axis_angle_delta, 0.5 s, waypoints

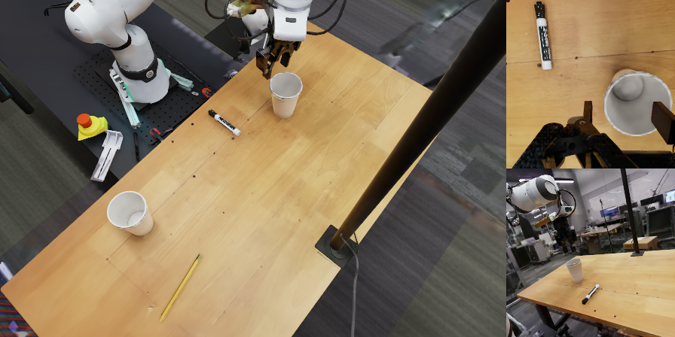R 410 190 186, -8 -9 -99, -1 100 -9, 57. Camera 837 -277 893, -33 29 -90, 69 73 -2

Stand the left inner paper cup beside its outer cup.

position: 1.8 2.8 -5.8; rotation: 0.65 -0.53 0.55 7.9; gripper: 5.7
